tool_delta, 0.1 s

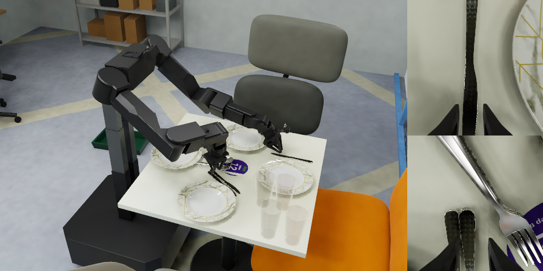R 56 1192 1468, 0 100 4, 81 -2 59, 29. L 375 1185 1607, 56 80 -21, -33 -1 -94, 22. Camera 1221, 0 56 83, 100 0 0

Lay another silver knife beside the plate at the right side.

R496496508502499499501 L508465446496509507499
